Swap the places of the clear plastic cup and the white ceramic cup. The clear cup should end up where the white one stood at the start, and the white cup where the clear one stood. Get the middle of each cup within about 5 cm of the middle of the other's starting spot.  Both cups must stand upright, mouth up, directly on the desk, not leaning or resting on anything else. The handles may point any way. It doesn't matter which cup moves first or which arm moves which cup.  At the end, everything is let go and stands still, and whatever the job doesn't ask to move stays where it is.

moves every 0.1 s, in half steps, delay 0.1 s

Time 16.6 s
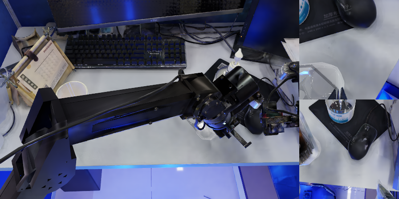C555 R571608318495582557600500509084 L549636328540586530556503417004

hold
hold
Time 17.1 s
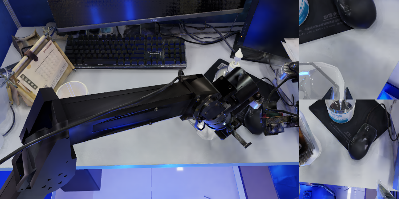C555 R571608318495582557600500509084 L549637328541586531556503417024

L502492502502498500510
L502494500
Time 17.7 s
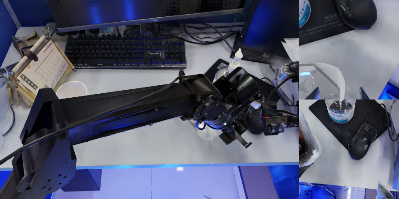C555 R571608318495582557600500509084 L549636328540586532556505417043

L486476501
L478454501
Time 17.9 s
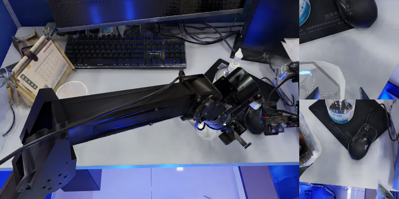C555 R571608318495582557600500509084 L549636328539586532556505417043

L472436502
L464432500500500498507
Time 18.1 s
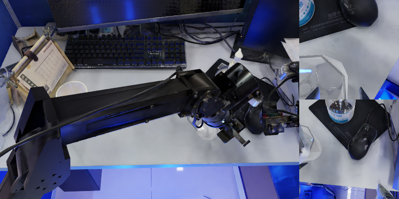C555 R571608318495582557600500509084 L546632328539586532556505418043

L460436498500502498507
L454442496500502498520
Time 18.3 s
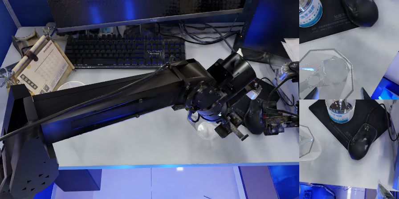C555 R571608318495582557600500509084 L543625328540586532557505418047

L450450493500502500517
L452454491498502500523
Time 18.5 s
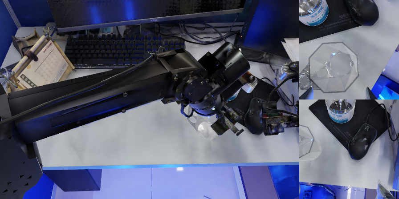C555 R571608318495582557600500509084 L539620328540586533557505418061

L452454491498502500516
L460464494498500500515
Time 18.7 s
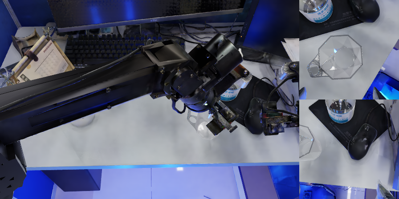C555 R571608318495582557600500509084 L535615327540586533557505418075

L470472494498500500508
L484488495
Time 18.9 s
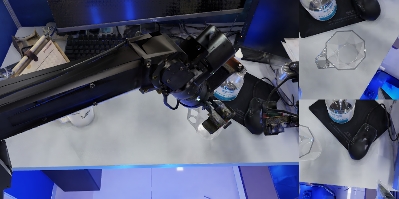C555 R571608318495582557600500509084 L531612327540585533557505418084

L492496496
L496500498
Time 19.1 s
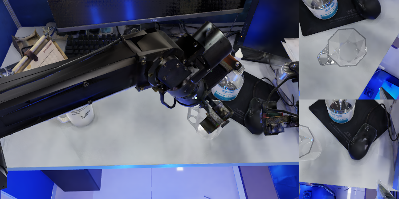C555 R571608318495582557600500509084 L530611327540586532557504418086

hold
L498496498
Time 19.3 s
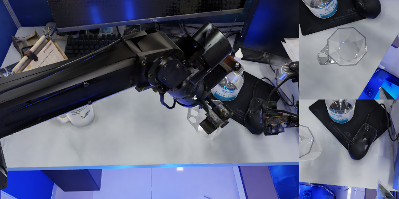C555 R571608318495582557600500509084 L530611326540586532557504418086

L498496498
hold
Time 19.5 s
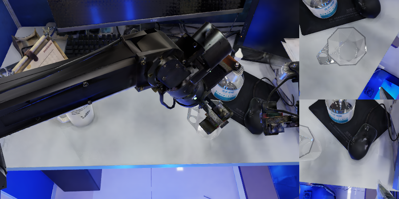C555 R571608318495582557600500509084 L530611326540586532557504418086

hold
hold
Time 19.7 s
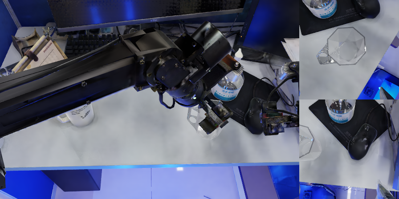C555 R571608318495582557600500509084 L530611326540586532557504418086

hold
hold
